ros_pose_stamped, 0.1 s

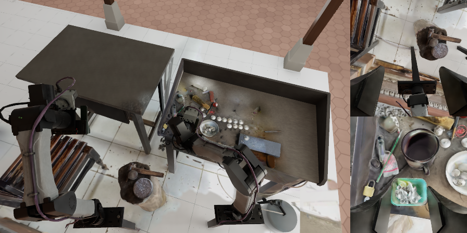R 415 -88 108, 88 -17 -44, -25 -96 -11, 52. L 276 347 317, 48 -2 -88, -1 -100 1, 87. Camera -83 -22 987, 52 -1 -85, -2 -100 0
right_pose: {position: {x: 0.4148, y: -0.0879, z: 0.1079}, orientation: {x: 0.837, y: -0.135, z: 0.529, w: 0.018}}
right_gripper: {position: 0.0522}
left_pose: {position: {x: 0.2755, y: 0.3471, z: 0.3167}, orientation: {x: 0.969, y: -0.005, z: 0.248, w: 0.007}}
left_gripper: {position: 0.0869}

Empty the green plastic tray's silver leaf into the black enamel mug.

right_pose: {position: {x: 0.4357, y: -0.0920, z: 0.1374}, orientation: {x: 0.870, y: -0.211, z: 0.445, w: -0.018}}
right_gripper: {position: 0.0108}
left_pose: {position: {x: 0.2754, y: 0.3470, z: 0.3168}, orientation: {x: 0.969, y: -0.005, z: 0.248, w: 0.007}}
left_gripper: {position: 0.0870}
